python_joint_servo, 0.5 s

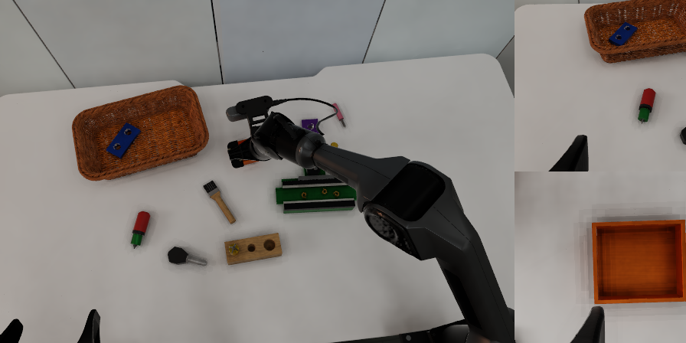R joints 30 143 -103 -13 42 37, 444 -25 65, 31 3 -95, 13 -99 1, 88. L joints -8 1 -23 0 60 -2, 124 307 279, 85 -5 -52, -3 -100 4, 100. Camera 76 34 846, 38 -6 -92, -14 -99 0
right.servo_j([0.522, 2.489, -1.789, -0.221, 0.725, 0.644])
right.gripper.move(0.088)
left.servo_j([-0.138, 0.026, -0.394, -0.003, 1.040, -0.029])
left.gripper.move(0.100)

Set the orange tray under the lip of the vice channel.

right.servo_j([0.527, 2.490, -1.801, -0.234, 0.718, 0.649])
